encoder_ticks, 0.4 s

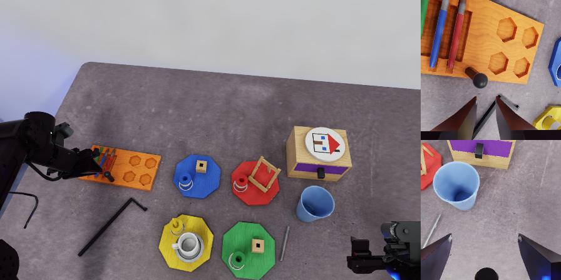R joints -6 64 63 -53 -9 -12, 294 -314 200, 57 8 -82, 14 -99 0, 69. L joints 16 120 104 -72 26 3, 416 352 103, 16 -41 -90, 19 -88 44, 19. Camera 152 -4 782, 51 7 -86, 12 -99 -1
1976,2780,2764,1448,1949,1911,69,2236,3415,3230,1233,2345,2081,19

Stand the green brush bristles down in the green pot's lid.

1976,2780,2764,1448,1949,1911,70,2277,3441,3174,1445,2248,2289,16
